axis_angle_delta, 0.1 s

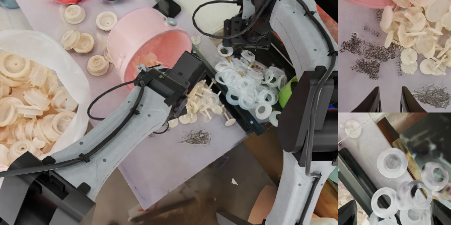R 514 -253 138, 24 10 -97, -10 -99 -13, 73. L 342 -19 136, 21 8 -97, 23 -97 -4, 22. Camera 154 -26 775, 27 -2 -96, -10 -99 0

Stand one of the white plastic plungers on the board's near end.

right position: 2.2 0.8 -1.0; rotation: 0.50 -0.85 0.15 2.6; gripper: 7.3
left position: 1.4 -2.0 -1.4; rotation: -0.60 -0.72 0.34 2.9; gripper: 2.1
